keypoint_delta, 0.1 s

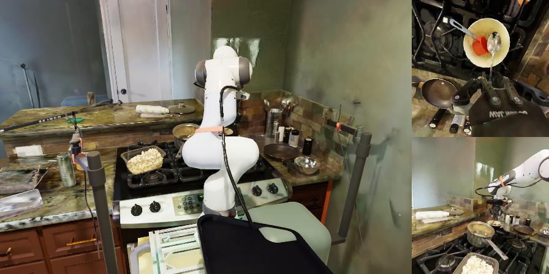R 162 518 1496, 0 100 -1, -49 1 87, 35. Camera 653, 0 37 93, 100 0 0

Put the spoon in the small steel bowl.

R500502499498500503498499503
